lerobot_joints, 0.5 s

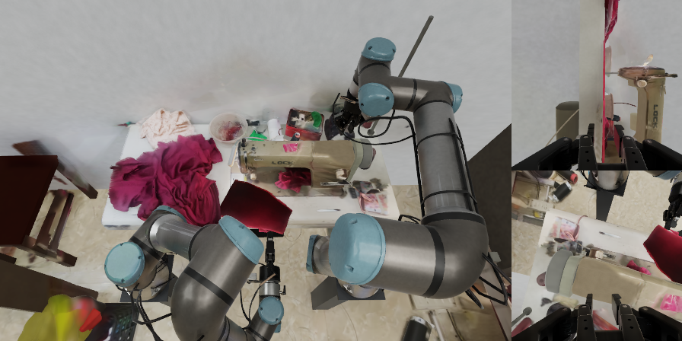R joints 79 -104 103 -90 -90 -26, 410 -319 321, 0 0 -100, -25 97 0, 30. L joints -33 -45 116 -71 -30 -90, 148 -67 0, 100 -4 0, 0 0 100, 30. Camera -200 -9 1072, 52 0 -86, -1 -100 0
{"right_j1.pos": 78.8, "right_j2.pos": -103.7, "right_j3.pos": 103.4, "right_j4.pos": -89.7, "right_j5.pos": -89.8, "right_j6.pos": -26.0, "right_grip.pos": 34, "left_j1.pos": -32.7, "left_j2.pos": -44.9, "left_j3.pos": 116.2, "left_j4.pos": -71.5, "left_j5.pos": -30.3, "left_j6.pos": -89.9, "left_grip.pos": 34}

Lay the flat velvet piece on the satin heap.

{"right_j1.pos": 78.8, "right_j2.pos": -103.7, "right_j3.pos": 103.4, "right_j4.pos": -89.7, "right_j5.pos": -89.8, "right_j6.pos": -26.0, "right_grip.pos": 34, "left_j1.pos": -29.4, "left_j2.pos": -45.2, "left_j3.pos": 117.2, "left_j4.pos": -72.1, "left_j5.pos": -27.7, "left_j6.pos": -89.9, "left_grip.pos": 0}
